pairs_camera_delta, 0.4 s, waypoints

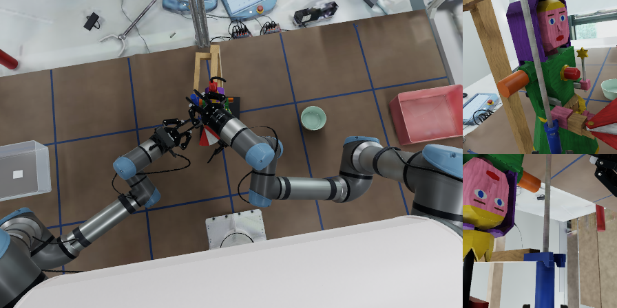R -121 -182 906, -68 -63 38, -71 69 -13, 32. L -163 -116 1113, 68 -55 49, 61 79 5, 28. Camera 1347, -1 -18 -98

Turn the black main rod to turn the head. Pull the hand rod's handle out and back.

R: position x=+31 y=+29 z=-17 rotation rx=+0.0 ry=+0.3 rz=+0.0 grip=+1 | L: position x=+0 y=+0 z=+0 grip=-1
